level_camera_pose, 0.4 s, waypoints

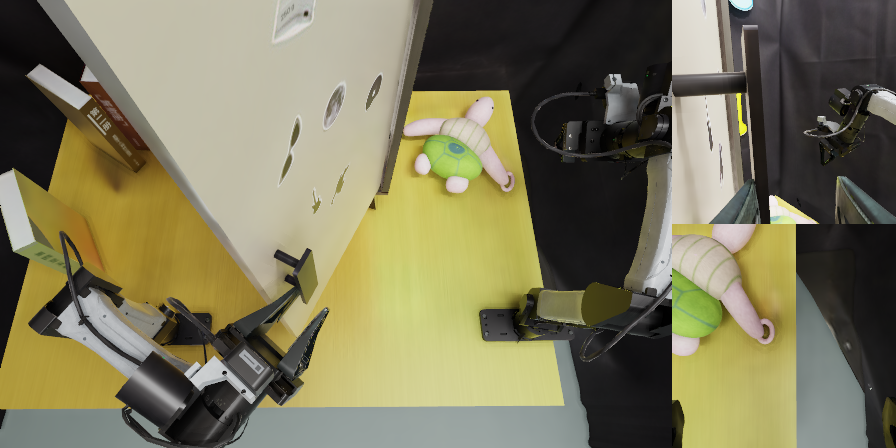R 451 708 437, -3 88 48, 100 2 2, 98. L -37 493 99, 63 -25 73, 76 1 -65, 37. Camera 1014, -1 93 37, 100 1 0
R613677359497588548600502502098 L491623275563475573576501435037

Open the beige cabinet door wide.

L489624271568478570572502431036
